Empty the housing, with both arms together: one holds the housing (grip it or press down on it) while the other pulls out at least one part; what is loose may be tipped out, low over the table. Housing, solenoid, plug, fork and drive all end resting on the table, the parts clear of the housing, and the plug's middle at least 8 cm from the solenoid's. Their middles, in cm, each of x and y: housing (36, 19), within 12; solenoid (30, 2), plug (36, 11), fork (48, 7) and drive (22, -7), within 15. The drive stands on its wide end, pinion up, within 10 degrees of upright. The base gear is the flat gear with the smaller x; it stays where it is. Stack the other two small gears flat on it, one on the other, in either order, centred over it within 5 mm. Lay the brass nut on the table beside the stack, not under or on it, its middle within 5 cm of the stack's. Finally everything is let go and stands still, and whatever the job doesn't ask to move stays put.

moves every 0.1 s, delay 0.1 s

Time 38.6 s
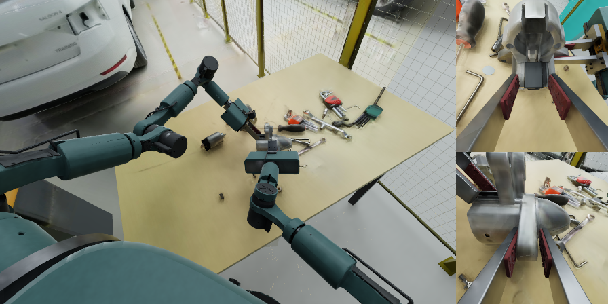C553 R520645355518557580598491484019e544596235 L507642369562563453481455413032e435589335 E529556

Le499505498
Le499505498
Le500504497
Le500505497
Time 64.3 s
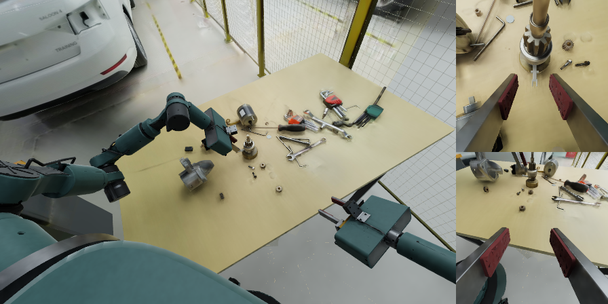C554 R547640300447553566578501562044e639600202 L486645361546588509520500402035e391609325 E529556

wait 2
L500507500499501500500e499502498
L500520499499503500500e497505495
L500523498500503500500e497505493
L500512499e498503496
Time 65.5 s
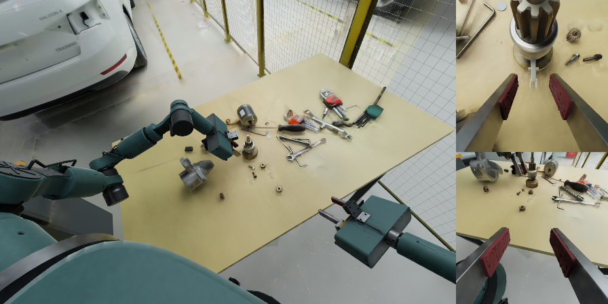C554 R547640300447553566578501563044e639600202 L486651361547588508517500401035e390611323 E529556

L499505500500499500495
L499501500500499500495
L500500500500500500489
L500500500500500500489
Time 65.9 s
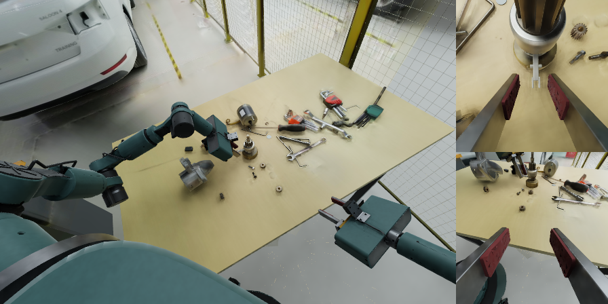C554 R547640300447553566578501563044e639600202 L485653361546588508517500402028e389611322 E529556

L500501500500500500489
L500501500499500500489
L500500500500500500491
L500500500500500500493
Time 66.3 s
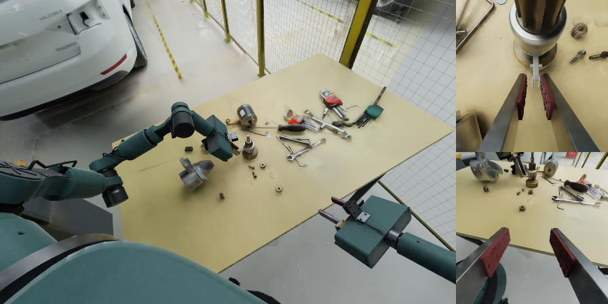C554 R547640300447553566578501563044e639600202 L485653361546588508517500402013e389611322 E529556

L500500500499500500494
L500500500500500500495
L500500500500500500495
L500501500500500500495
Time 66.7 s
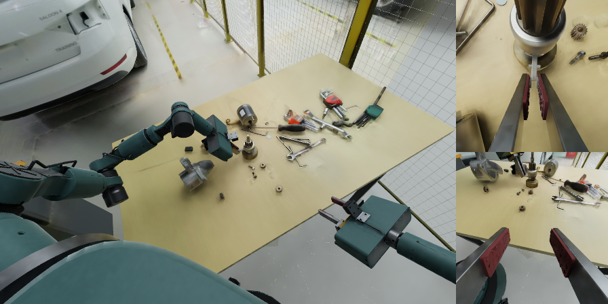C554 R547640300447553566578501563044e639600202 L485653361546588508517500401008e389611322 E529556

L500500500500500500495
L494500499500500500505
L488500498
L488500498
L489500498
L490500498
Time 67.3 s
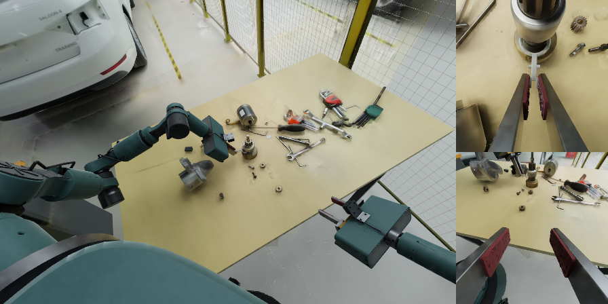C554 R547640300447553566578501563044e639600202 L482653361546588508517500402008e386611321 E529556

L490500498
L492500499
L496494499
L499488500
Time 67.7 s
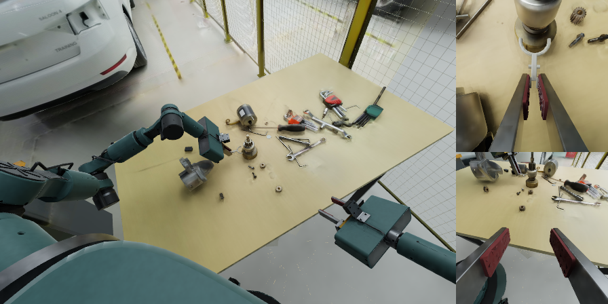C554 R547640300447553566578501563044e639600202 L478653360546588508517500402008e383611320 E529556

L499486500
L498486500
L498486500
L499489500
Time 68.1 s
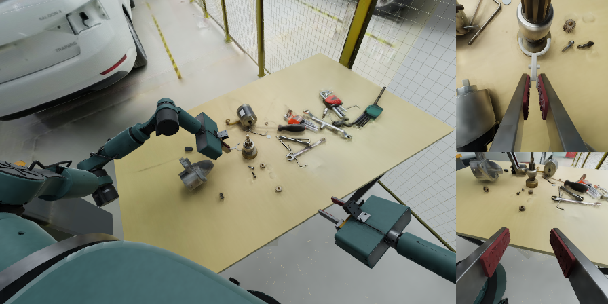C554 R547640300447553566578501563044e639600202 L477647360547588508517500401008e382609322 E529556

L499494500
L500498500
hold
hold
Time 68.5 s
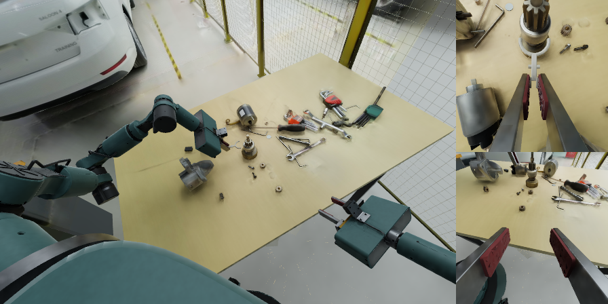C554 R547640300447553566578501563044e639600202 L477644360547588508517500402008e382608323 E529556

hold
L499499506501499500500e501501499
L496495523504497499500e506504498
L490490541506495499500e512508496
L482487554507492499500e518510495
L474488560507490499500e523512493
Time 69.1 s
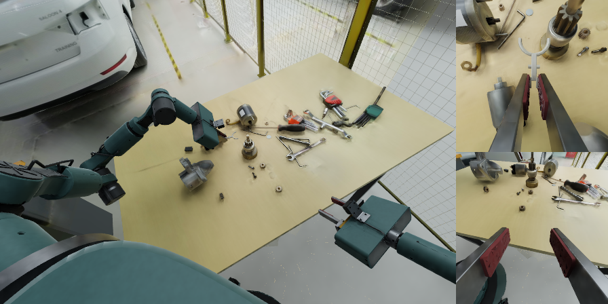C554 R547640300447553566578501562044e639600202 L474641372547587516523506403008e386610322 E529556

L465493557505489500500e527513492
L459502547502489500500e529513490
L457511535499489500500e530512489
L459519520495490500500e531510489
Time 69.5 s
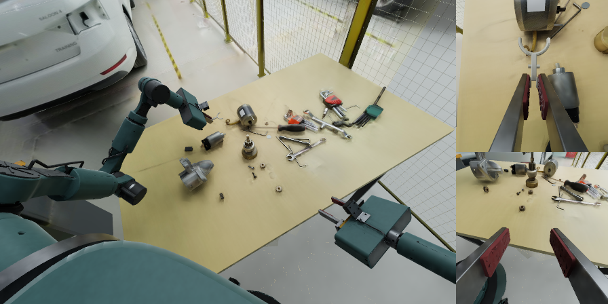C554 R547640300447553566578501562044e639600202 L458640395543586529537512408008e397615318 E529556

L466525506492493499500e530508489
L475527497492495498500e526507490
L485523493493496498500e520505491
L492514494496498499500e511503495
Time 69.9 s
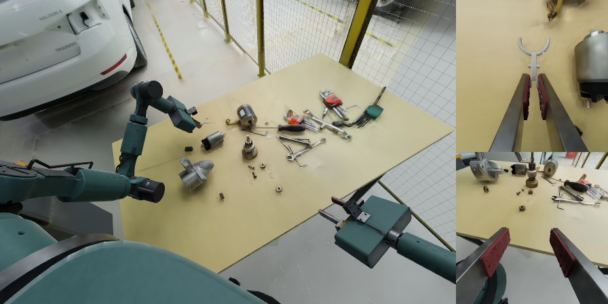C554 R547640300447553566578501562044e639600202 L445651397542588524546502411008e408619314 E529556

L497505498e504501498
hold
hold
hold
